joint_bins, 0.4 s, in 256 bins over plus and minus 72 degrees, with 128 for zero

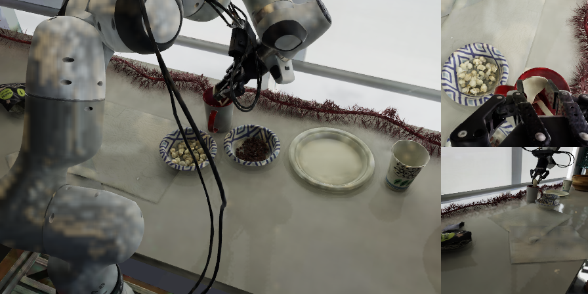R joints 11 35 -35 -96 50 90 34, 580 -30 140, -19 64 -74, 96 28 0, 35. Camera -268 -374 912, 63 25 -73, 37 -93 0

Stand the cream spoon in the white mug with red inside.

128 128 128 128 128 128 128 14
